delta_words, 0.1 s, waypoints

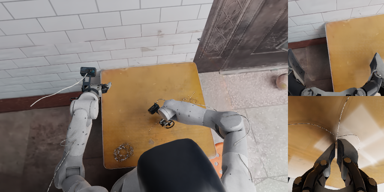R 116 1290 378, 0 100 0, 73 0 68, 2. L -247 942 492, 3 58 81, 100 0 -3, 126. Camera 1300, -2 91 40, 100 2 0

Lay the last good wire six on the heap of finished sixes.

R up 21 near 1 close 2 L open 1
